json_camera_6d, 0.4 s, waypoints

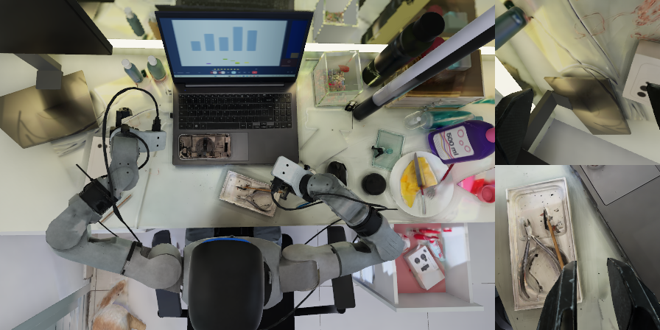R 72 33 774, -60 -12 79, 45 -87 22, 20. L -308 -94 751, -35 -38 86, -18 92 33, 82. Camera 863, 5 -11 -99
{"right": {"position": [0.072, 0.033, 0.774], "rotation": [-0.659, -0.486, -0.574, 0.450, -0.866, 0.217], "gripper": 0.020}, "left": {"position": [-0.308, -0.094, 0.751], "rotation": [0.917, 0.039, 0.396, -0.184, 0.924, 0.334], "gripper": 0.082}}

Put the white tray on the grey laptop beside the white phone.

{"right": {"position": [0.058, 0.054, 0.787], "rotation": [-0.800, -0.347, -0.489, 0.328, -0.936, 0.128], "gripper": 0.019}, "left": {"position": [-0.345, -0.096, 0.745], "rotation": [0.845, 0.077, 0.530, -0.318, 0.869, 0.380], "gripper": 0.082}}
